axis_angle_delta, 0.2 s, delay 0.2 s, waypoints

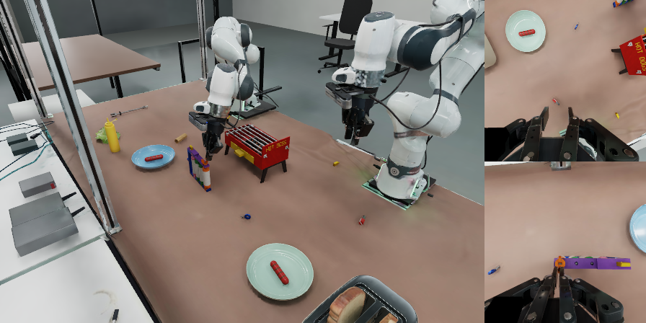R 582 29 157, 25 -3 -97, -10 -99 0, 4. L 331 470 341, 0 0 -100, -42 -91 0, 34. Camera 1126 908 806, -53 -65 -55, -78 63 0

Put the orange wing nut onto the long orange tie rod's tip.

right position: 0.0 0.0 -0.2; rotation: 0.47 -0.88 -0.07 0.1; gripper: 0.0
left position: 0.1 0.0 0.0; rotation: 0.16 -0.21 -0.97 0.2; gripper: 3.4
